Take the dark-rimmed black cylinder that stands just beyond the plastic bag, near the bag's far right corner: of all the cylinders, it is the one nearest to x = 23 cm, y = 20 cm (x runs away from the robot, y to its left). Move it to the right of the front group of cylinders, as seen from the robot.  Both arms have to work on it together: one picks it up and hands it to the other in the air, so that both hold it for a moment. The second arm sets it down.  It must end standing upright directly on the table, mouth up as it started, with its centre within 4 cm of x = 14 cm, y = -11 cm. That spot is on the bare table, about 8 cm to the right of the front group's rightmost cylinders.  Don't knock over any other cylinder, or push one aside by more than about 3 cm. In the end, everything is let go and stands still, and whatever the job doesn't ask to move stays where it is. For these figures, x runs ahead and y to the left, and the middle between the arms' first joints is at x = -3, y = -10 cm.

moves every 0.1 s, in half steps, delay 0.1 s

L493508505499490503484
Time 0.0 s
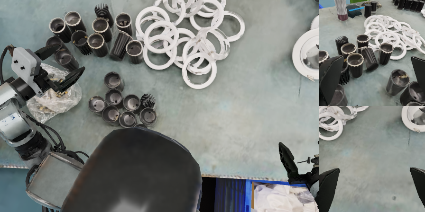C578 R572638259495561579600506501082e556632196 L449638309567527569573491432082e435649245

L486516509496480506484
L478526515493468509491
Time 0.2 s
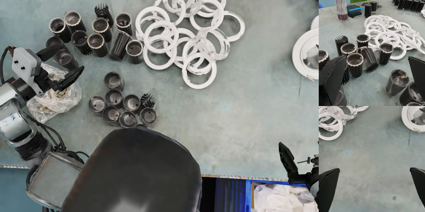C578 R572638259495561579600506501082e556632196 L449639309565528571575491435067e436650245

L470530518492460512500
L468534518490456512500e514508486
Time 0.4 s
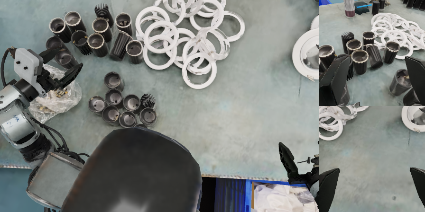C578 R572638259495561579600506501082e556632196 L447642311556531577582491444067e437651244

L468532518490456512500e514506491
L470532516487458511500
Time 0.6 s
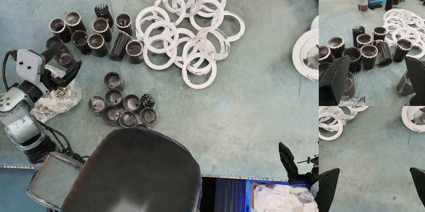C578 R572638259495561579600506501082e556632196 L444645313544536582589493456067e439651243

L470534516488458509500
L468534516486458509500
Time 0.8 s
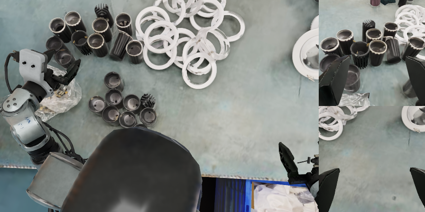C578 R572638259495561579600506501082e556632196 L442648315533540586594493467067e441652243

L468532516488458509500
L476520511492472507500
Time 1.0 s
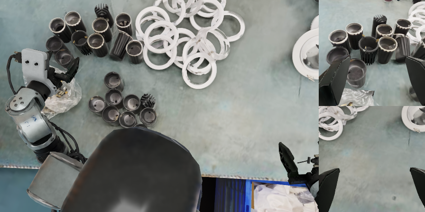C578 R572638259495561579600506501082e556632196 L439651317522544587598494479067e443653244

L479520506491476505500
L481516507491476505500
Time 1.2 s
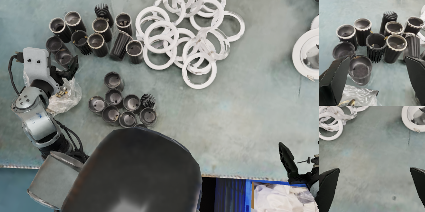C578 R572638259495561579600506501082e556632196 L438652317515546588599495486067e444653246

L481518507493476503500
L485516506493480503500
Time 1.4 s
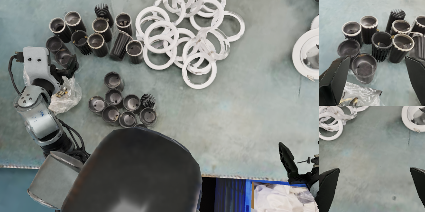C578 R572638259495561579600506501082e556632196 L437654318509548587600495493067e445653247

L484514504495482504500
L487514505495484504500
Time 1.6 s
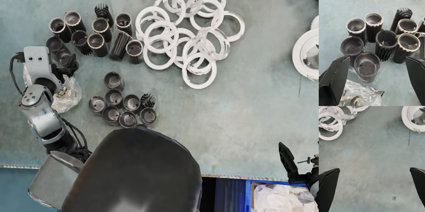C578 R572638259495561579600506501082e556632196 L435655319504549587600495498067e447654247

L487512505495484504500
L487510505494484502500
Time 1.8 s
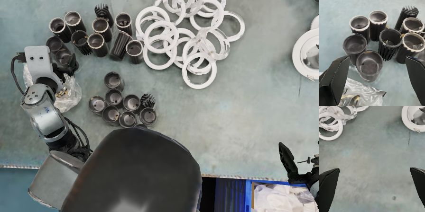C578 R572638259495561579600506501082e556632196 L434656319500550586600496502067e448654248

L490508502494488502500
L494506500496494501500
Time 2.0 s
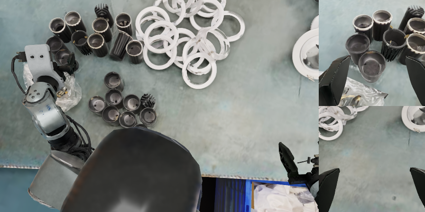C578 R572638259495561579600506501082e556632196 L433657320497552585600496506067e448654249

L496502500e510500505
Le510502505
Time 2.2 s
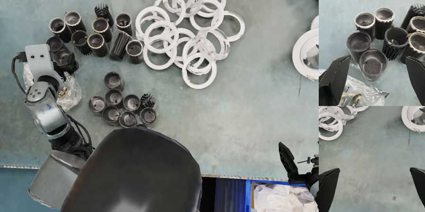C578 R572638259495561579600506501082e556632196 L433657320496553585600496507067e449654250

hold
hold
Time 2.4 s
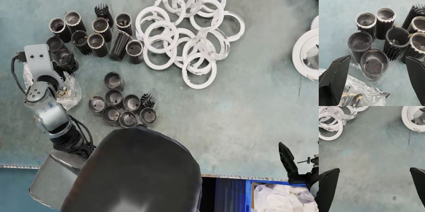C578 R572638259495561579600506501082e556632196 L433657320495553585600496508067e450654250

hold
hold
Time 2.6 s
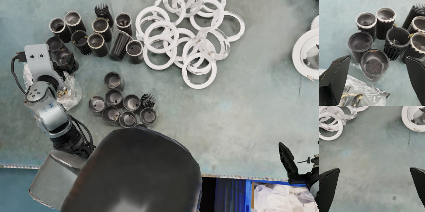C578 R572638259495561579600506501082e556632196 L433657320495553585600497508067e450654250

hold
hold
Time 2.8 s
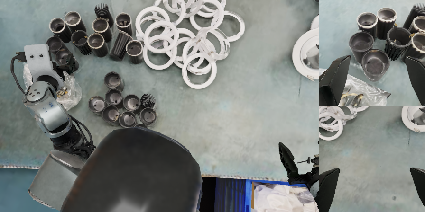C578 R572638259495561579600506501082e556632196 L432657320495553585600497508067e450654250

hold
L500518506496498500500
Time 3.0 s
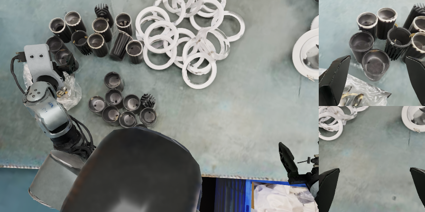C578 R572638259495561579600506501082e556632196 L432657320495553585600497508067e450654250

L498534511491496499500
L497542514489494500500
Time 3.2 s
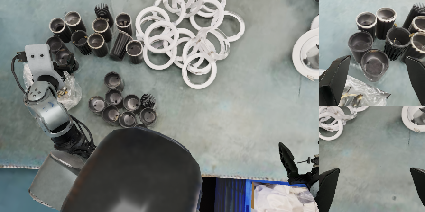C578 R572638259495561579600506501082e556632196 L433659321495554584600496508067e451654250

L495528508492496501500
L496524506
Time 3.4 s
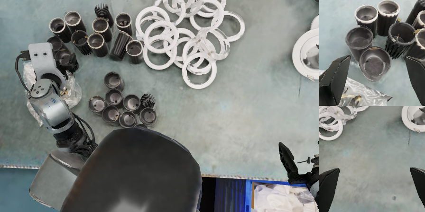C578 R572638259495561579600506501082e556632196 L433663322494557582599497510067e452654251

L496520506
L497520508
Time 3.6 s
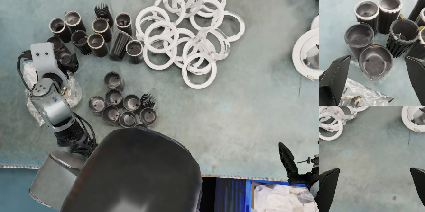C578 R572638259495561579600506501082e556632196 L433664322494557582600497509067e452654251

L498518507499498498500
L500516504
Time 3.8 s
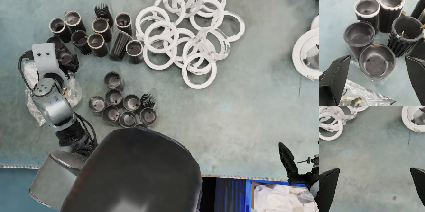C578 R572638259495561579600506501082e556632196 L432666323493558581599498510067e453654250

L500516504
L500514504
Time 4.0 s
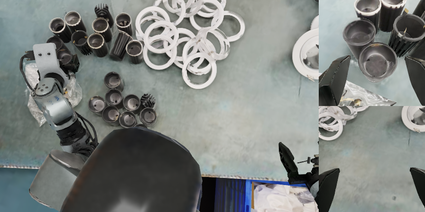C578 R572638259495561579600506501082e556632196 L432667323493558581599498510067e453654250

L500514506499498498500
L501508504
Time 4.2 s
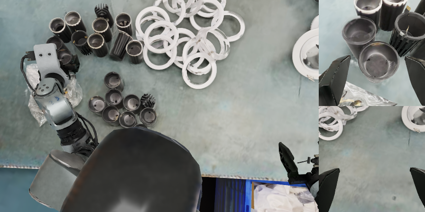C578 R572638259495561579600506501082e556632196 L432668323493558581599498511067e454654250

L503504501
hold
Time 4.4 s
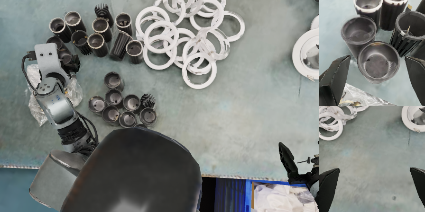C578 R572638259495561579600506501082e556632196 L432669324492558581599498511067e454654250

hold
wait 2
R500500500500500500492 L501500502500500500463
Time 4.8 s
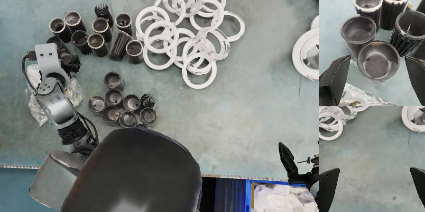C578 R572638259495561579600506501082e556632196 L432669323492558581599498511067e454654250

R500500500500500500492 L501500502500502500463
R500500500500500500495 L500500500500502500477
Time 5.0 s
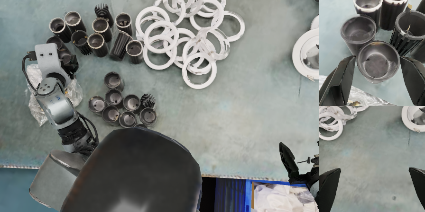C578 R572638259495561579600506501075e556632196 L432669323492558581599498511046e454654250

L500500500500502500485
L500500500500500500485
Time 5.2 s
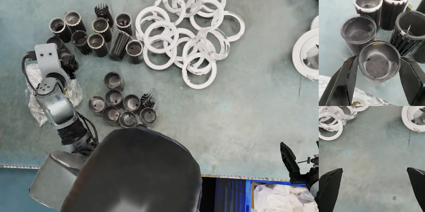C578 R572638259495561579600506501075e556632196 L432669323493558581599497511046e454654250

L500500500500500500485
L502470499503506501490
L506440500506514500490
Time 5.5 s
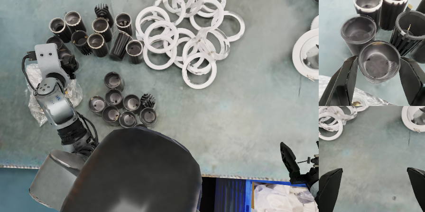C578 R572638259495561579600506501075e556632196 L432668323493558581599497511046e453654251

L504442500507514502490
L519440499508524499490
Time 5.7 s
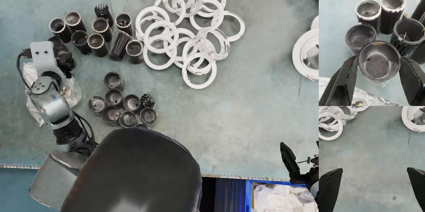C578 R572638259495561579600506501075e556632196 L431662323496556583600498506046e450653252

L530436495510532498490
Re502490489 L523442498511526500490
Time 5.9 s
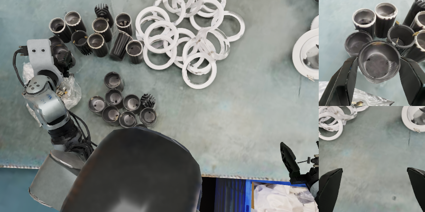C578 R572638259495561579600506501075e556632196 L433657323503554584600498498046e446652252

Re502490489 L532454494509530496490
L538460492507536497490
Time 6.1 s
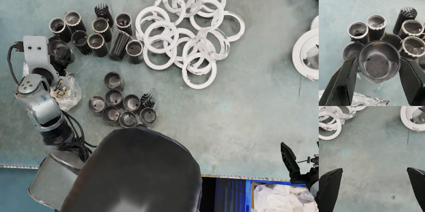C578 R572638259495562578600506501075e556631196 L436654323510553584599497490046e442651253

R501496502 L545454489510544498490
L548458486509546496490
